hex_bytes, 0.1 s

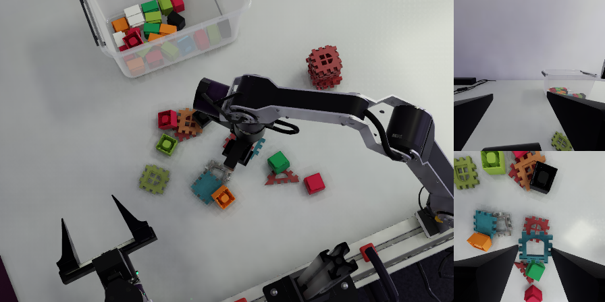R 44 1325 387, 1 100 0, 47 0 88, 52. L -229 1186 221, -45 7 89, 89 2 45, 88. Camera 1381, 0 96 27, 100 0 0

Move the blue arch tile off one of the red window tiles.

7FD8008088007F98009CA800800800800800800000
